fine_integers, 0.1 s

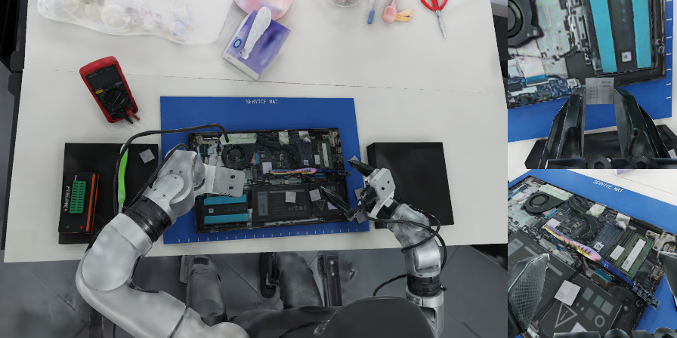R 294 -138 91, 65 61 -45, 65 -75 -8, 86. L 269 147 77, -5 -25 -97, -99 14 2, 21. Camera 150 200 858, 20 -20 -96, -3 -98 19
29403,-13794,9085,-22317,-7714,-13221,8560,26861,14692,7671,19230,-22096,2279,2138

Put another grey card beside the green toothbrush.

29405,-13801,9084,-22321,-7716,-13220,8560,27895,17369,7846,19572,-21816,2518,0
